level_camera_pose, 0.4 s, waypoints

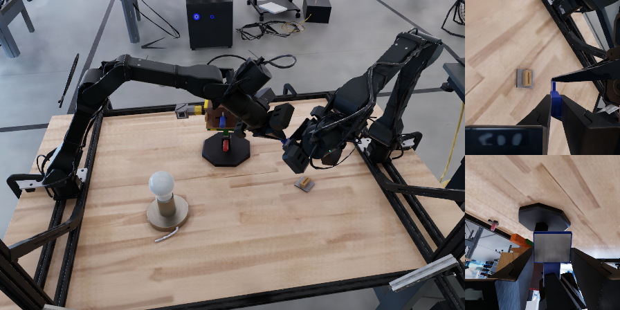R 148 560 638, -52 69 51, -54 20 -82, 33. L 125 547 647, 73 68 0, 58 -62 -53, 8. Camera 726, 0 69 73, 100 0 0
R537640409448569551446520418033 L531637412573568500558438447008

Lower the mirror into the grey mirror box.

R537640409448569551446520418052 L531637412573568500558438447000
